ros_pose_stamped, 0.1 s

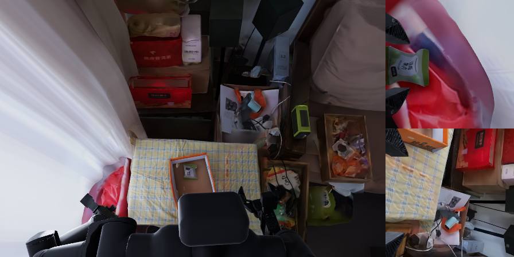R 268 -225 166, 81 14 -58, 18 -98 2, 108. L 131 448 -105, 8 23 -97, 81 -59 -8, 70. Camera 36 45 1410, 35 0 -94, 4 -100 1
right_pose: {position: {x: 0.2682, y: -0.2245, z: 0.1660}, orientation: {x: -0.883, y: -0.087, z: -0.459, w: 0.032}}
right_gripper: {position: 0.1080}
left_pose: {position: {x: 0.1313, y: 0.4480, z: -0.1052}, orientation: {x: -0.887, y: -0.446, z: -0.087, w: 0.087}}
left_gripper: {position: 0.0703}

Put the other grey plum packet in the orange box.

left_pose: {position: {x: 0.1315, y: 0.4490, z: -0.1120}, orientation: {x: -0.888, y: -0.444, z: -0.087, w: 0.086}}
left_gripper: {position: 0.0710}
